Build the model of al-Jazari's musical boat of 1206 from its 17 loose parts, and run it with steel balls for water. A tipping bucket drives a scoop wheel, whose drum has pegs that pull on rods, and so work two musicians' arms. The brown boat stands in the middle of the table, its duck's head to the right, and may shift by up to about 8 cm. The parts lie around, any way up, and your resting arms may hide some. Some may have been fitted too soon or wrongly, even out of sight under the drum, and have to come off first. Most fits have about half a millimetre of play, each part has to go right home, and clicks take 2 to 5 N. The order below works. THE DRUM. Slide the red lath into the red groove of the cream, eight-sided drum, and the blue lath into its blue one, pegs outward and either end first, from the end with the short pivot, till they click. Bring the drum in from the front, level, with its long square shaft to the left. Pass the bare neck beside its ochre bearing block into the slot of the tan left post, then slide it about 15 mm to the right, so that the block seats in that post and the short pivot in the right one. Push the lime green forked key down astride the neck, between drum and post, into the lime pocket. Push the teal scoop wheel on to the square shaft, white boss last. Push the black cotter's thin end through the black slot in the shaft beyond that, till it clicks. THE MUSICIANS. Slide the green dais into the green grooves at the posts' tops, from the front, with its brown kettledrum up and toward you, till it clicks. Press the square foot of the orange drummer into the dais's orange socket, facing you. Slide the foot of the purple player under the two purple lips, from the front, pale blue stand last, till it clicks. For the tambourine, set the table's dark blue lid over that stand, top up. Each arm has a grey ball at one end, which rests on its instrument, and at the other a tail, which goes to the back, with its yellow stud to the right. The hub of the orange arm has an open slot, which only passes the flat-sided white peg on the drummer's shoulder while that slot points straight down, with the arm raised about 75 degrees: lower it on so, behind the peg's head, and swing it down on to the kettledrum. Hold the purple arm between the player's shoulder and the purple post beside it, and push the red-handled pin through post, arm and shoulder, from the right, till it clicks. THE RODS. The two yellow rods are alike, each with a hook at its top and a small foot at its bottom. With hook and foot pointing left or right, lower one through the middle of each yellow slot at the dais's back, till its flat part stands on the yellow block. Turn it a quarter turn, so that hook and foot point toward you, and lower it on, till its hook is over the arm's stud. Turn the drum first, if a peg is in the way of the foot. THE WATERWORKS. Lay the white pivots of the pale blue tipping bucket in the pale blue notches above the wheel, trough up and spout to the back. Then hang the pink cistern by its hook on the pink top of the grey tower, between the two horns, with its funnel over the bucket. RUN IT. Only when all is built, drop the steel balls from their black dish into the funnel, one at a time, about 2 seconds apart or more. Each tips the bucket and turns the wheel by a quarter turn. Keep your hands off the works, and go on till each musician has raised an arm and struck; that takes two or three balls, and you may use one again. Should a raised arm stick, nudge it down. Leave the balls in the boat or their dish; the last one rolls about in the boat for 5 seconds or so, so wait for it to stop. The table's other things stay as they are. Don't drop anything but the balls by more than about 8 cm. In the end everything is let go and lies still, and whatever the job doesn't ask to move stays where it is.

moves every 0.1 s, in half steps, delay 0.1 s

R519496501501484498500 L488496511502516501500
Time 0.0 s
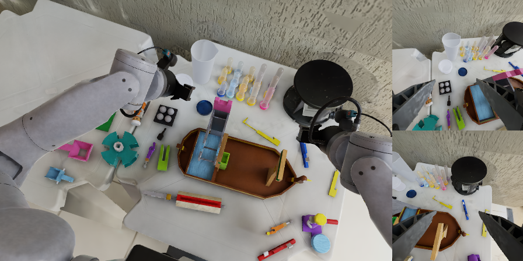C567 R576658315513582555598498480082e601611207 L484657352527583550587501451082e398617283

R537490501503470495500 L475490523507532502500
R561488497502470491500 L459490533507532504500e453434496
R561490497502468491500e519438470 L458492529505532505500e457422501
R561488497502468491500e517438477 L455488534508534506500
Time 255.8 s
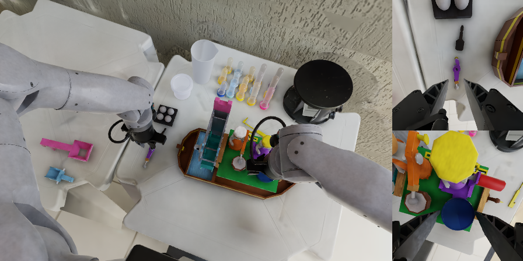C567 R545679295500599512600500497068e600594235 L456710323498599483593496464030e416586307

L497520488
L496518493
L495518497
L497518495
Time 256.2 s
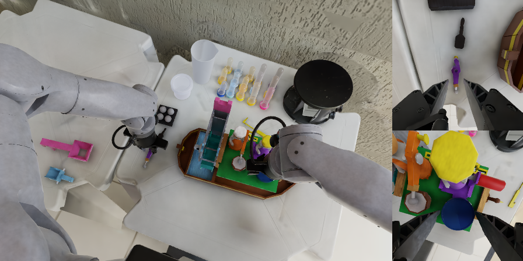C567 R545679295500599512600500497068e600594235 L456715321495599485593499464030e419589308

L497512497
L499510496
L499512498
L499512496
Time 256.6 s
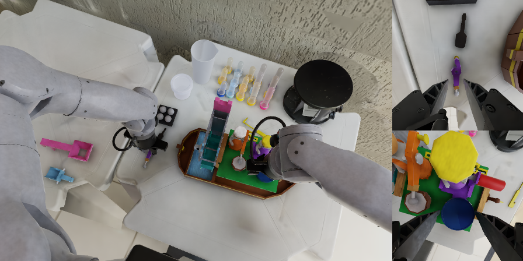C567 R545679295500599512600500497068e600594235 L456718321495599485593500464030e420590308

L497512497
L499512496
L499508496500500500471
L499504498500500500471
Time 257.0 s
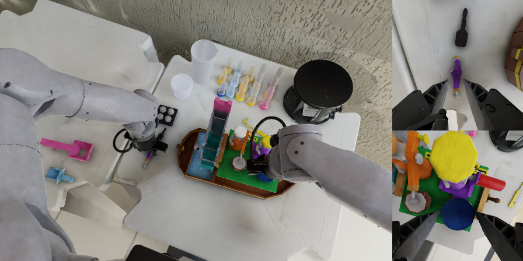C567 R545679295500599512600500497068e600594235 L456720320495599485593500464030e420592308

L500502500500500500485
L499502498500500500491
L499502498500500500491
L499502498500500500491
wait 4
R501480498 L499482498
R500462494 L499462498
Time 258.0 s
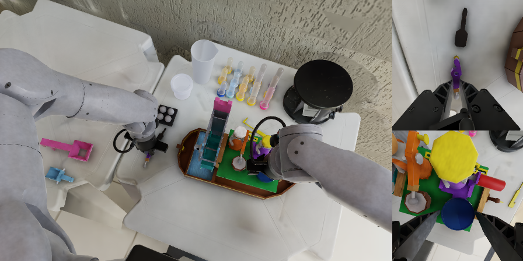C567 R545679295500599511600500497068e600594235 L456720320495599485593500464010e420591308

R501450498 L502440501496500493491
R501450498 L502430501491502488491
R498460501503498512500 L509426502487502481491
R494468502502496524500 L516426500486504477491
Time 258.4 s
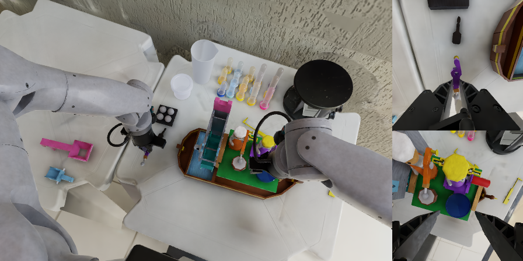C567 R544670293498599511600502497068e602590233 L457708319501598480593492463010e414585306

R502476499502498522500 L515438502489502480491
R504476501504502522468 L525440500488502478491
R502474499503504526468 L532436496486502477491
R501476498502504524482 L532436498488502478491
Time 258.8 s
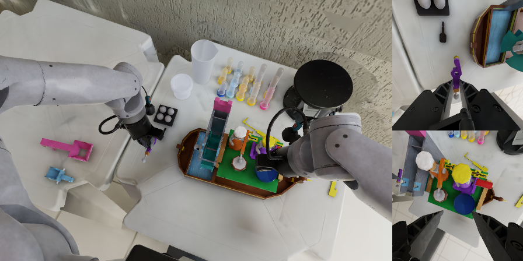C567 R542664293480597513598520499047e604589225 L461695317515594469589473463010e408581303

R506480498502506522500 L535438499491502480491
R506482498502506524500 L540440496488502478491
R510484499504508524500 L544438493488502478491e502478499
R510492499502506514500 L524462498495500487491e509474504
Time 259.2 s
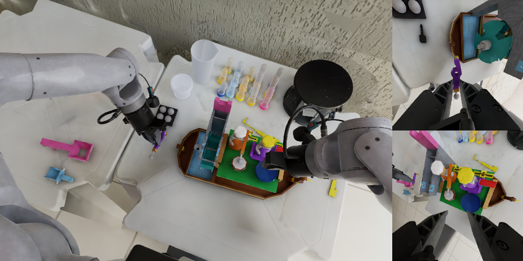C567 R541659293463591516592538497037e606588217 L469683316530587460583456465010e405579301

R510494499499506513500 L524464496495502489491
R506490500501506520500e504490474 L539454490491504482491
R512490499504508522500e502490468 L549444489488504478491
R515494500501506512500 L528462495493502489491e525466510
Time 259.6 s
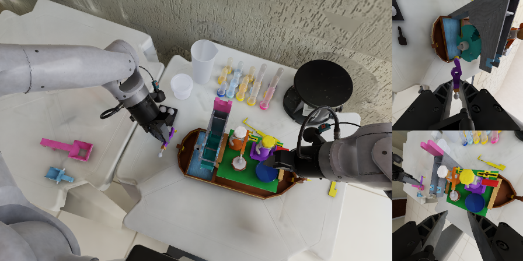C567 R542656293451585519586551494037e607588211 L477674314540579454575443468010e407574302

R511494501502506514500 L526464495495502489491
R506490500502506522500 L541452489492502484491
R513492501502508522500 L550446487491502480491e518480506
R513498501502506514500 L533464491495502487491
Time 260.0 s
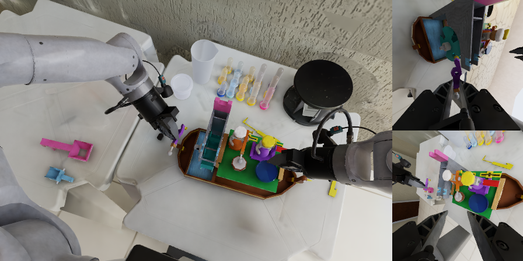C567 R543653294441577523578562492037e607587206 L485665312549571449568433471010e410570303

R508496500500504515500 L529466492495502489491
R507490502501506520500 L543454489491502482491
R510490506502508522500 L552446486491502480491e525482508
R509498502500506515500 L533466491493500487491e529476509
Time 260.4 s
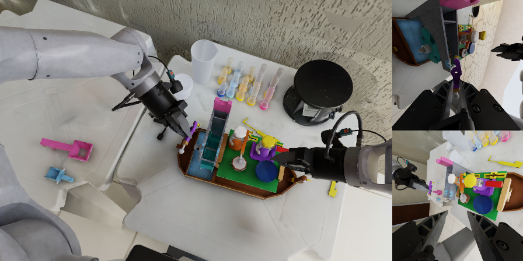C567 R544651294432568527568572491037e607588204 L494656310556562445559423474010e412568304

R507496502500504515500 L531466492495502489491
R502488506501504520500 L543456489494500483491
R504490507501506520500 L553446488491500480491
R505496503502504514500 L534464489492502486491e527482508
